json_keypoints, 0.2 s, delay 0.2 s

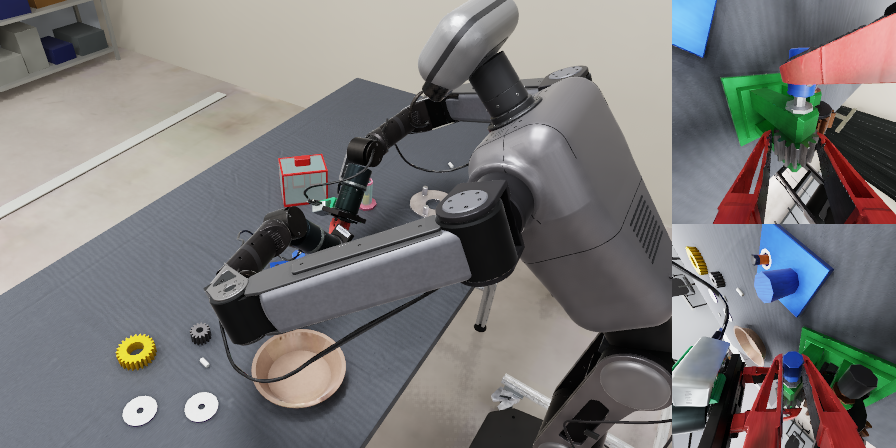R 371 22 91, -5 67 -74, -23 -73 -64, 19. L 310 49 91, -28 -61 -74, -22 -71 67, 42. Camera -140 808 906, 42 -66 -63, -84 -54 0
{"right": {"points": [377.4, -58.3, 179.7, 375.3, 36.2, 103.2, 366.2, 7.6, 78.2]}, "left": {"points": [343.7, 122.4, 179.4, 303.1, 26.9, 111.7, 316.8, 70.8, 70.0]}}

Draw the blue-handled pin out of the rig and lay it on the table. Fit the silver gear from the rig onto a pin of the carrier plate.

{"right": {"points": [396.6, -64.8, 178.9, 391.7, 23.2, 96.9, 387.1, 8.6, 84.0]}, "left": {"points": [343.9, 122.5, 181.1, 307.9, 41.5, 99.5, 312.2, 55.6, 86.0]}}
